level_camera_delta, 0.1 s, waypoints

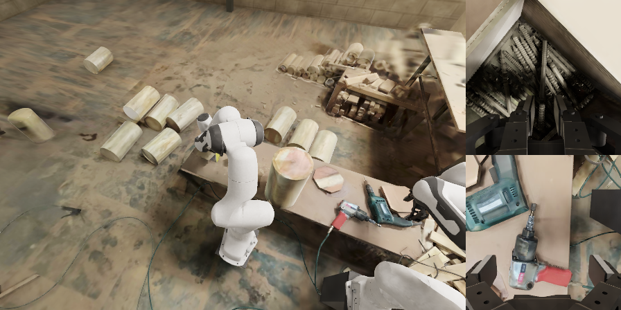R 748 882 326, -2 100 -1, -40 -2 -91, 85. L -137 1129 850, 11 99 9, 95 -13 29, 20. Camera 1181, -1 82 58, 100 1 0

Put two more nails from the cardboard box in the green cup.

L498515508500500500501
